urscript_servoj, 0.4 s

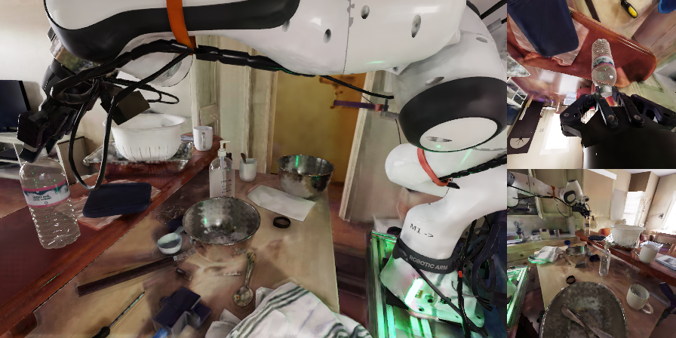R joints -101 -45 108 -81 59 130 -29, 714 410 358, 51 30 -80, -50 86 1, 33. Camera 214 636 505, 35 -86 -38, -92 -39 4
servoj([-1.7630, -0.7844, 1.8921, -1.4138, 1.0324, 2.2776, -0.5065])
rq_move(158)

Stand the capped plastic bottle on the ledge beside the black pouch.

servoj([-1.7646, -0.7935, 1.8954, -1.4156, 1.0376, 2.2854, -0.5077])
rq_move(255)
